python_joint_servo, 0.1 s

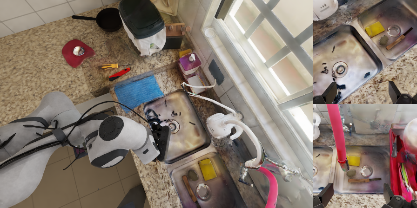R joints -4 -63 -7 -161 -1 127 -9, 355 -330 394, 49 2 -87, 1 -100 -2, 88. L joints 15 -62 -56 -162 -66 126 41, 328 31 252, 34 -24 -91, -57 -82 0, 88. Camera 296 9 978, 11 27 -95, 92 -39 0
right.servo_j([-0.064, -1.101, -0.129, -2.807, -0.020, 2.211, -0.158])
right.gripper.move(0.088)
left.servo_j([0.259, -1.087, -0.969, -2.828, -1.157, 2.207, 0.715])
left.gripper.move(0.088)

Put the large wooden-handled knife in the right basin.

left.servo_j([0.262, -1.084, -0.971, -2.823, -1.159, 2.208, 0.721])
